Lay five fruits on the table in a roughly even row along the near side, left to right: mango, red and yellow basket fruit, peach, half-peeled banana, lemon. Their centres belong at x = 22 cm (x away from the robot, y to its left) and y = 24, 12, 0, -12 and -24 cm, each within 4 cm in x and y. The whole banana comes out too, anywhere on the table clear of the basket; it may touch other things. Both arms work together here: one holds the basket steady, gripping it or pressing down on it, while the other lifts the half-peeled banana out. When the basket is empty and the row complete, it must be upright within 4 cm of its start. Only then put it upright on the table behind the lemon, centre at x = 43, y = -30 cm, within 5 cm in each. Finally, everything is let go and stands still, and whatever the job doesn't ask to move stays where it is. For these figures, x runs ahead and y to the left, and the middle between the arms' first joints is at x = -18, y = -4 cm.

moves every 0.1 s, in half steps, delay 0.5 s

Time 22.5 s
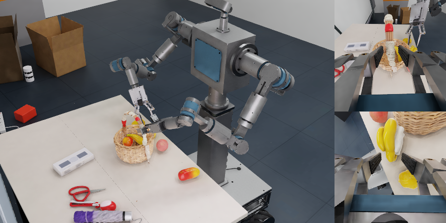C535 R478806662533585460406528481054e476776750 L474769603447558561576502564055e582761561

R422436451461484501500 L518510567458532513500
R425438450463486502500 L492528577457538514500
R437446458469488503500 L462546571458532520500
R447456464474490502500 L441560564459526525500
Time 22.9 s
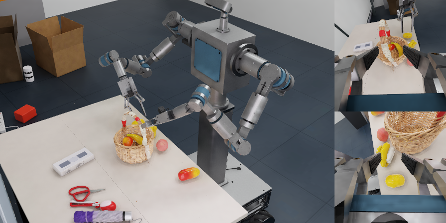C535 R464791656540573444410520462054e469771751 L483762604446568550580522557064e582759559

R462468474481492499500 L437566547465516527500
R474476481487494498500 L440566532472506527500
R487488491493498500500 L448566516483496515500
R497496498 L460564507492490504500e506544557
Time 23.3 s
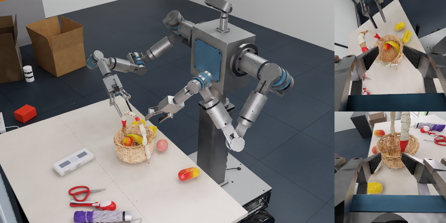C535 R448778646546557432415506448054e462764747 L482767618448576539586546524064e576756560

L465558498498486492500e489530560
L472558496503486481500
L478540493505490482500
L486526493503492485500
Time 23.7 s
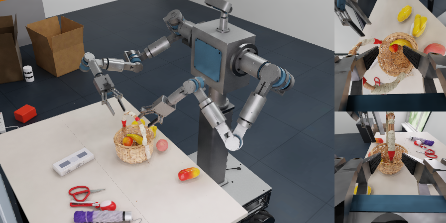C535 R442774642549550428417501444054e459759744 L471780625439574527578562508065e575760566

L494512498501496491500
hold
hold
hold
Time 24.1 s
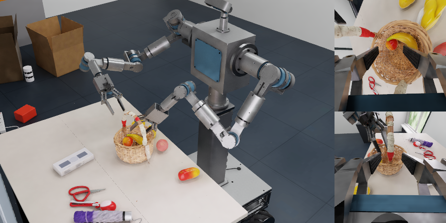C535 R442773642549550428417500444054e458759744 L463794624443580520582555515065e572764575

hold
L488510504495498497500
L476522508490496493500
L466530511491496496500
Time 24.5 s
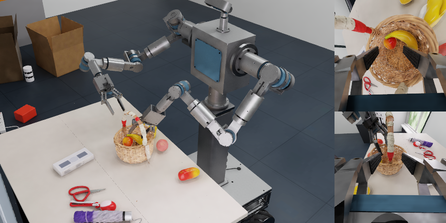C535 R442773642549550428417500444054e458759744 L462795624446582520584551517065e569762577

L462538511492496497500
L470542509498496499500
L479540510504496501500
L484534509509496501500
L489530509512498501500
L489526509513498499500
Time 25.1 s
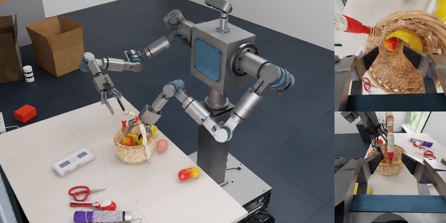C535 R442773642549550428417500444054e458759744 L457802625449585513586549516065e565760581

L491524511513498499500
L496514507507498500460
L499504502503498499460
L500500500500500500460
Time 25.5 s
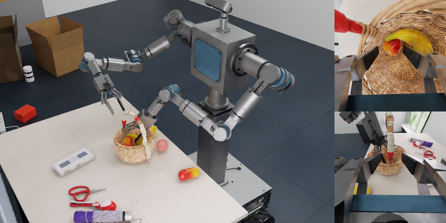C535 R442773642549550428417500444054e458759744 L452808628447583516584549521065e565762584

L500500500500500500460
L500500500500500500460
L500500500500500500460
hold
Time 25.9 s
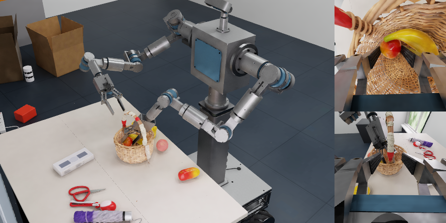C535 R442773642549550428417500444054e458759744 L451811628448583520585548524053e567763584

hold
hold
hold
L503496492489502498490
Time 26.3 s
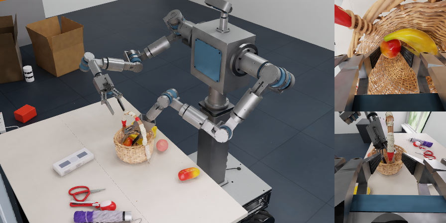C535 R442773642549550428417500444054e458759744 L451811628448583520585548524051e566763584

L507492486479506498490
L514484476466512494490
L521478468455514489490
L534458475453522481490
L543446483456530473490
L553434497468534469490e442422536
L559426508481534468490e453426534
L559418513491528474490
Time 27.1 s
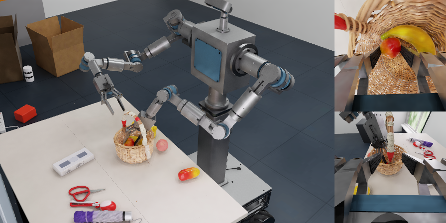C535 R442773642549550428417500444054e458759744 L455809624454589504588546508051e560756585

L555410511496522481490
L565420496508510488490
L573434484519498493490
L585476463532492499490e552546405
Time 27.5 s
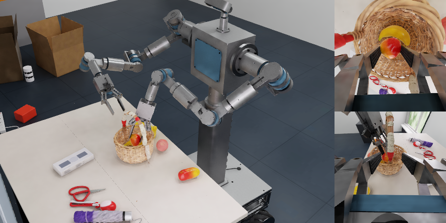C535 R442773642549550428417500444054e458759744 L466797622473596490594524475051e549741589

L590506455542490509490e590582380
L584548446539492514490
L575576449534494518490
L565592452529500514490
